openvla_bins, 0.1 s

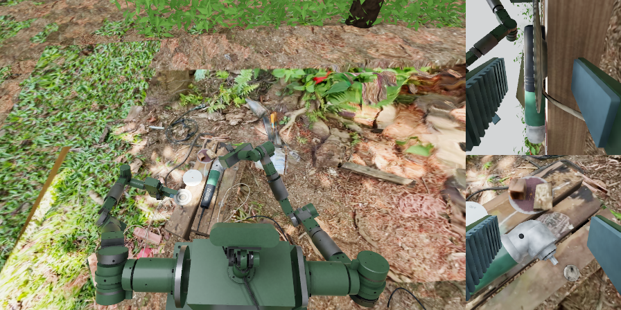R -34 -1 1348, -44 -1 90, 77 -51 37, 64. L -297 205 1384, 96 24 -14, -2 56 83, 46. Camera 1267, 2 -57 -82

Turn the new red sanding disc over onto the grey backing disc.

128 128 128 128 128 128 190 127 126 127 128 128 128 138
